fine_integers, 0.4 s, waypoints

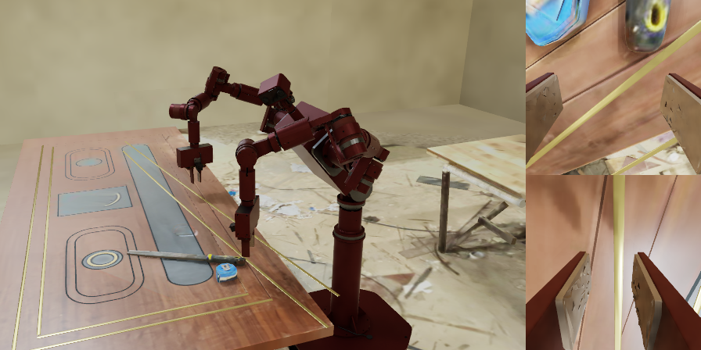R 641 -175 61, 1 0 -100, 98 18 1, 23. L 649 489 77, 0 0 -100, -53 -85 0, 57. Base. Head 46 46. Camera 1099 1765 801, -34 -88 -34, -93 36 0
64063,-17485,6054,20098,24089,94,2291,64907,48902,7696,-30211,8611,47,5692,0,0,0,7990,7973

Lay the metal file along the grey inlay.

64063,-17482,6056,20089,24087,103,2256,64907,48904,7696,-30207,8616,23,5696,1627,-1218,0,7985,7989
